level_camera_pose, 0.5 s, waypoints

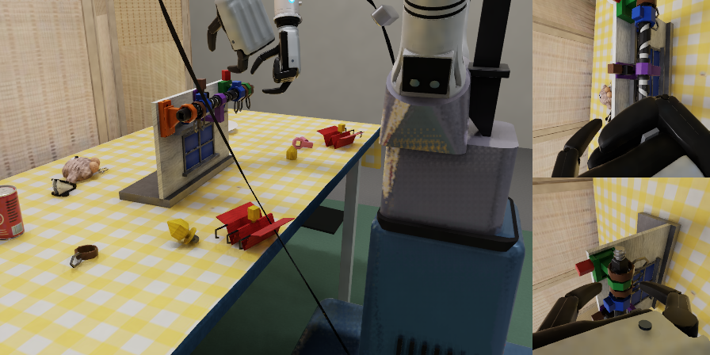R -16 177 1115, -83 56 5, 54 81 -22, 42, tips -7 68 134, -6 131 141, -14 89 85, -32 88 81, -51 93 79. L -83 99 901, -55 67 50, 66 72 -23, 39, tips 13 65 135, 15 126 141, 20 86 84, 37 87 77, 55 94 72. Camera 391, 0 35 93, 100 0 0
R496544529417556505554581478042t500500500i500500500m500500500r500500500l500500500 L479525475445567550566572477039t500500500i500500500m500500500r500500500l500500500

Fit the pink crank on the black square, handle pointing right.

R497544530419557510553580473050 L479525475445567550566572477044
